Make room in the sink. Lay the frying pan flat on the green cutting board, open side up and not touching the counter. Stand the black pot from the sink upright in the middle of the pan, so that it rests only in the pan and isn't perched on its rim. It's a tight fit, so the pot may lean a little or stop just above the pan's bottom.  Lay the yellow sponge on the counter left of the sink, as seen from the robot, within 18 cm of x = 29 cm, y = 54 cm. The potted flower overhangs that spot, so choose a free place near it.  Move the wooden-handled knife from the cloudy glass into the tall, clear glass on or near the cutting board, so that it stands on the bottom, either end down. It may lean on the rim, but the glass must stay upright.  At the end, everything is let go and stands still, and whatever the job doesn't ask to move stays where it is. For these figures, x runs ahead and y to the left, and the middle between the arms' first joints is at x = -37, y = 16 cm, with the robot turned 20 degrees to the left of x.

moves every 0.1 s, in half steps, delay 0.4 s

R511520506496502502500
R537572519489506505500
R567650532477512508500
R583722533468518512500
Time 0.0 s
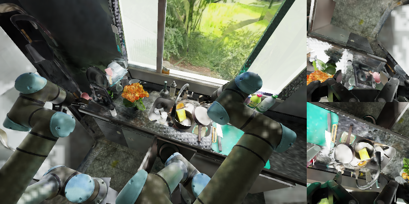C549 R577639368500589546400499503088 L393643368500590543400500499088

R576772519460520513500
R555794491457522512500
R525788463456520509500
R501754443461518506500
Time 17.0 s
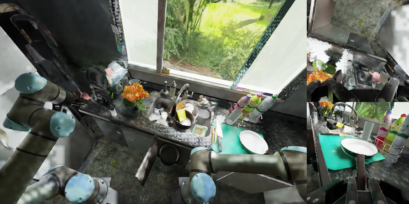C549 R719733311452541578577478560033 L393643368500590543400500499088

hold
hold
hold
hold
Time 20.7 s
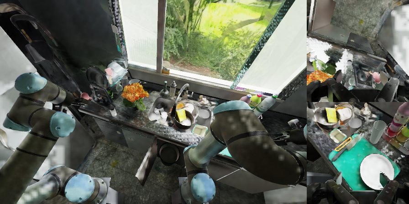C549 R671684339478591536590504544088 L393643368500590543400500499088

R340588672499500498500
R319584658
R301578639504500498500
R291572615505502502500
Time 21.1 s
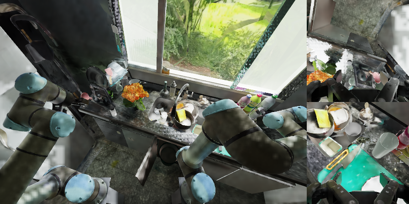C549 R652701372481593533590504543088 L393643368500590543400500499088

R288564590506502504500
R296554567506500504500
R312546545506500504500
R333536528504500505500
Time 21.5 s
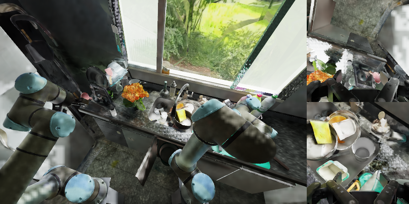C549 R618715398481592534590502543088 L393643368500590543400500499088

R362528514502500505500
R396520507502498505500
R436512500
R472506501
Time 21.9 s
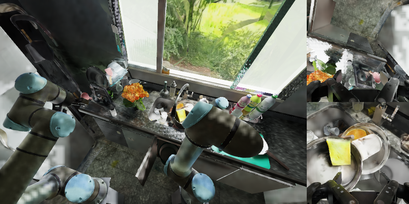C549 R582724408479590538590503543088 L393643368500590543400500499088

R493502499
hold
hold
hold
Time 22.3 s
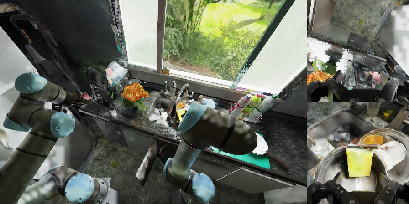C549 R568727409477589539590505544088 L393643368500590543400500499088

hold
R498510505
R496520511500502500500
R492530512
R494530511500504500500
R494530511
R492532512
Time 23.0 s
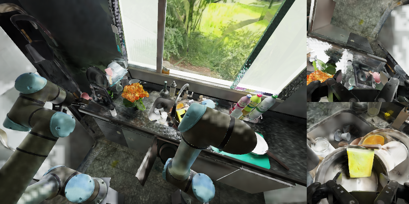C549 R568728409477589539590504544088 L393643368500590543400500499088

R490532513
R492530512497502499500
R492528512
R493528514
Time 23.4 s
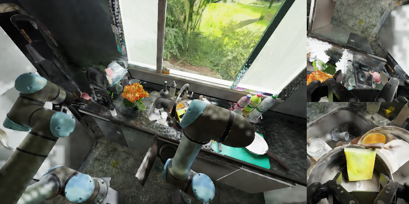C549 R567734411478589539591504542088 L393643368500590543400500499088

R493530514
R495522509
R495520509
R495520509
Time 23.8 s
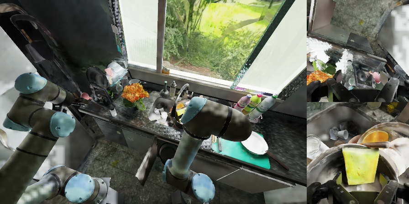C549 R565739414478590538591504541088 L393643368500590543400500499088

R495516509500500500460
R497508503500500500460
R498500501500500500460
R500502500500500500460
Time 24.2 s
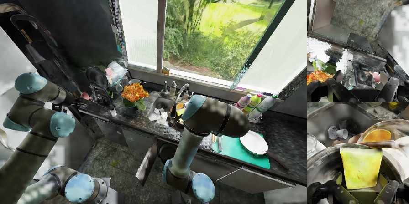C549 R565743415478590538591504541088 L393643368500590543400500499088

R500502500500500500460
R500502500500500500460
hold
hold
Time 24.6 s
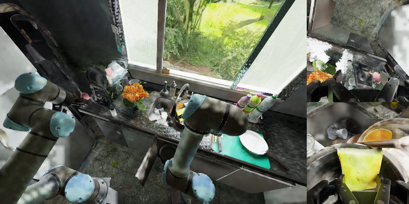C549 R564744416478590539591504541070 L393643368500590543400500499088

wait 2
R504480489
R510460483
R517428470
R522412466
R522396457
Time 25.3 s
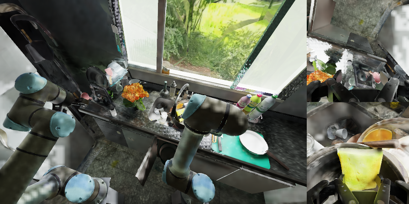C549 R564744415478590538591504541070 L393643368500590543400500499088

R523392454
R508392450502492495490
R493394446502488490490
R466404443502478484490
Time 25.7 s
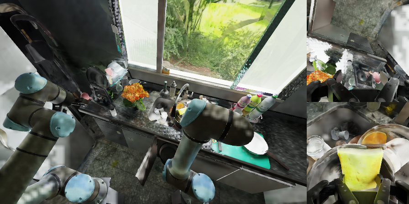C549 R568729409478590538591505541070 L393643368500590543400500499088

R449412440503474481490
R434422440501468478490
R431424439503468477490
R430424441502468475490
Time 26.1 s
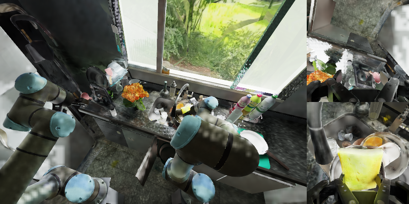C549 R567710399480591537588500547069 L393643368500590543400500499088

R430422441503468477490
R429424440503468477490
R429424440503468477490
R433426442503468477490
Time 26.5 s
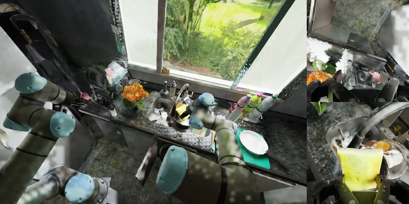C549 R555697388486593535576488564069 L393643368500590543400500499088

R434428446503470477490
R447440456503476481490
R456452465502480486490
R478474481501490493490
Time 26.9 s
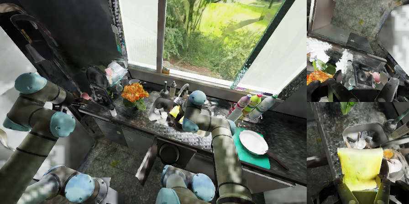C549 R542683377493594533559477577069 L393643368500590543400500499088

R490488493501494497490
hold
hold
hold
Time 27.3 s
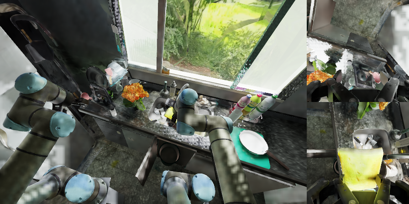C549 R533675370497594534546471584069 L393643368500590543400500499088

hold
R498500505501496497490
R487508519500486489490
R470520540497470479490
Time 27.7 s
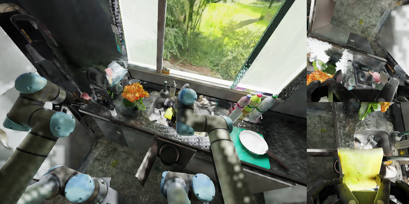C549 R533675370497594534545471584069 L393643368500590543400500499088

R446534561495456469490
R422548574496442462490
R392564581499432454490
R362580579500426452490
R333594568503422448490
R313606548505422447490
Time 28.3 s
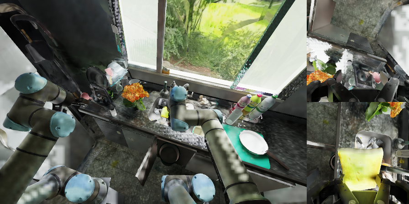C549 R525680380505595532518467593069 L393643368500590543400500499088

R305612524507424447490
R307612499508430450490
R319606478508436455490
R346594464508446464490
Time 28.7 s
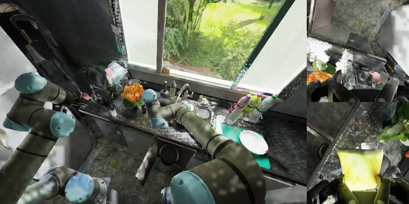C549 R497696393518590540463469587069 L393643368500590543400500499088

R383574463507460471490
R429546473505476482490
R468520488503488492490
R492504497
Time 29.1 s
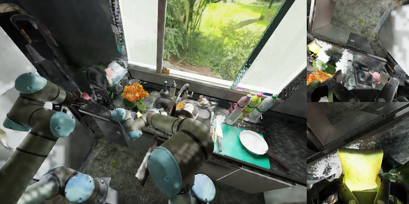C549 R464716390524581553424482562069 L393643368500590543400500499088

hold
hold
hold
R490504517501498497490
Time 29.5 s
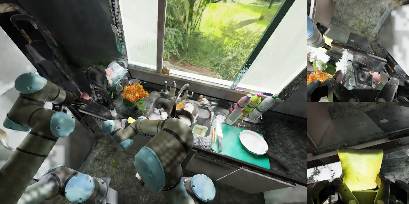C549 R455721387524578557416487553069 L393643368500590543400500499088

R465510564500488491490
R435522619502478484490
R423534652502470479490
R433540644502472479490
R456532603502480484490
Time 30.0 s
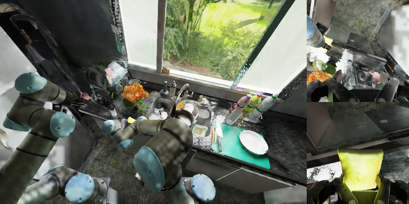C549 R452722390524578558415489551069 L393643368500590543400500499088

R480516548500492491490
R497506512
hold
hold
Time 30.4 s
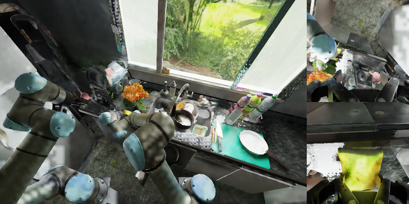C549 R440728415523574563407499536069 L393643368500590543400500499088

hold
R505506511
R510510522
R511514530
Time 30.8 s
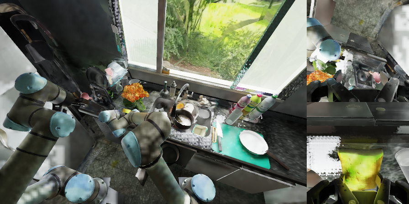C549 R439729417524574563406500535069 L393643368500590543400500499088

R507510521
R504512520
R505512522
R509516529
R510514526
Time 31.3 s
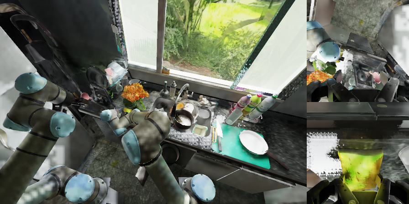C549 R441731421524574563406500535069 L393643368500590543400500499088

R508518523
R507520521
R506520517
R504518514
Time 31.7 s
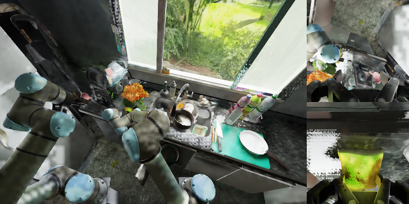C549 R443733425524574563406500535069 L393643368500590543400500499088

R501518508
R501512506500498500519
R501506502500498500519
R501502502500500500519
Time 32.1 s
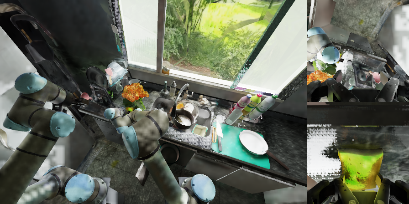C549 R444736428524574563406500535069 L393643368500590543400500499088

R500502500500500500512
hold
hold
hold
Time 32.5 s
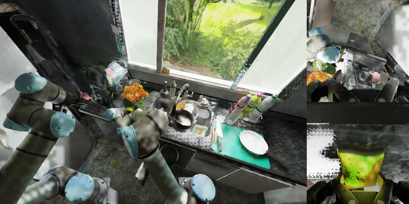C549 R444738428523574563406500534088 L393643368500590543400500499088

hold
hold
hold
hold
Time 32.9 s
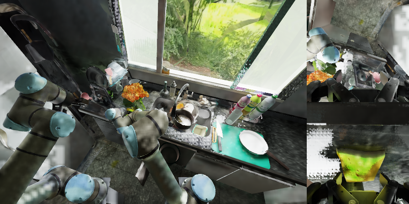C549 R444738429523574563406500534088 L393643368500590543400500499088

R494486483
R488472468
R478444442
R473430431
R485414421497506503500
R501410423496510506500
R536408434492520512500
R560416443492526517500
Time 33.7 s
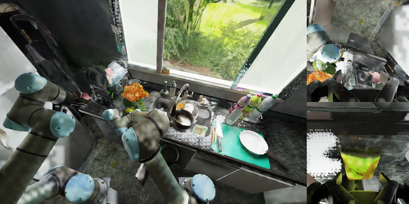C549 R441731420524574563406501534088 L393643368500590543400500499088

R583418454489534520500
R587420459487534519500
R589420460487534519500
R587422459487532519500
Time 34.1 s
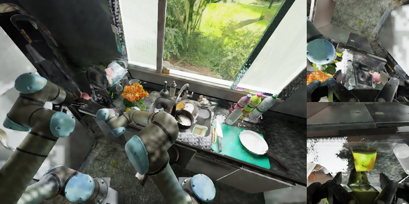C549 R446716407525578557410497544088 L393643368500590543400500499088

R587422459487534521500
R587422459487534519500
R589422460487534519500
R587424459488534518500
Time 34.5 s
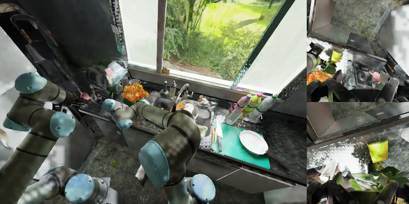C549 R462702400526586544423491563088 L393643368500590543400500499088

R586426462488532518500
R581428461488532518500
R567440468489526516500
R552450475492520512500
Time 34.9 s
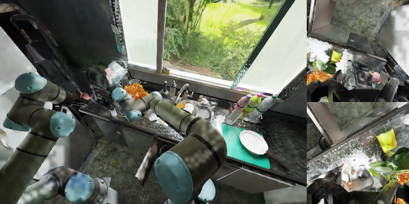C549 R478688392524592531439489579088 L393643368500590543400500499088

R527472488496510506500
R512486497
hold
hold
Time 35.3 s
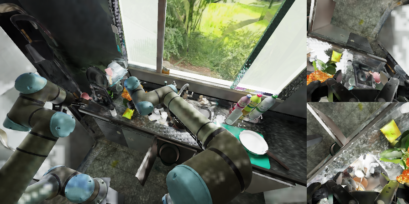C549 R490677386519596521455490589088 L393643368500590543400500499088

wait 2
R507518521498508505500
R531572569490524513500
R570638627480546524500
R603680653475558533500
R614678642478558534500
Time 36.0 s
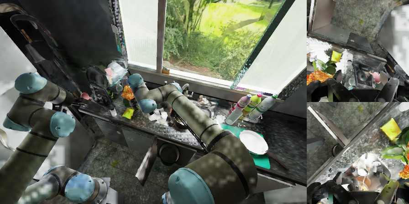C549 R492676386518596519457490590088 L393643368500590543400500499088

R589628596486542524500
R546562545494522511500
R511514510499506503500
hold
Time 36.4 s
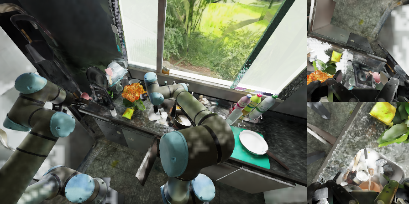C549 R508704410503600503489497599088 L393643368500590543400500499088

hold
hold
R500512500500500500476
R499524503500500500476
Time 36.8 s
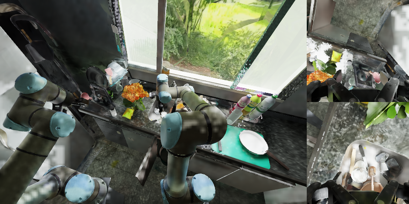C549 R513712416499600500499500600088 L393643368500590543400500499088

R499532503500500500478
R499532503500500500481
R498534501500500500485
R498536501499500498487
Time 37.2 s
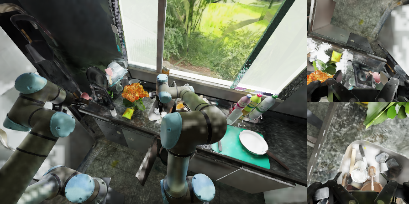C549 R513714416499600500499500600069 L393643368500590543400500499088

R500536500499500498495
R500534500500498500495
R499528498500500500495
R499522498
